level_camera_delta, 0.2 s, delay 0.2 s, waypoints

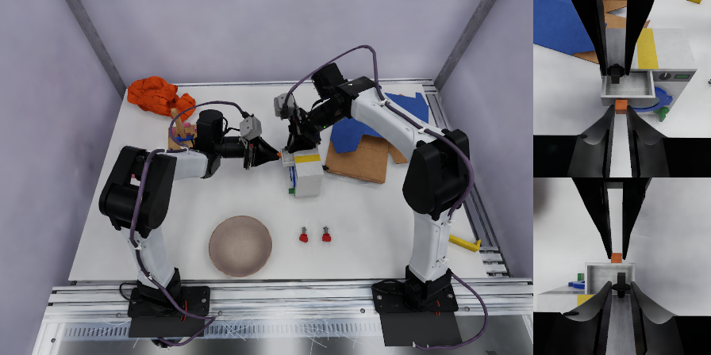R 51 705 509, -76 64 -7, -10 -1 99, 17. L 8 730 499, 98 15 11, 11 -1 -99, 12. Camera 855, -2 86 50, 100 2 0

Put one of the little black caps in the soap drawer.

R492509493496500500484 L500500500500500500488
